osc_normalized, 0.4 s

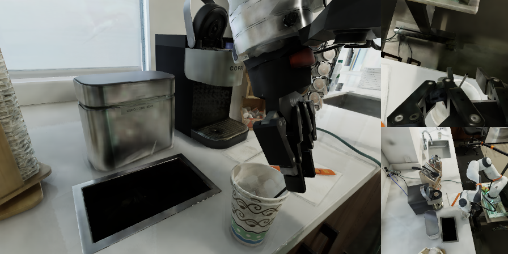R 361 243 160, -41 -7 -91, -20 98 1, 40. Camera 277 486 319, 74 -53 -41, -57 -82 5

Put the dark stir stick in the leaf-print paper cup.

[-0.001, 0.004, 0.000, 0.008, 0.001, -0.002, 1.00]
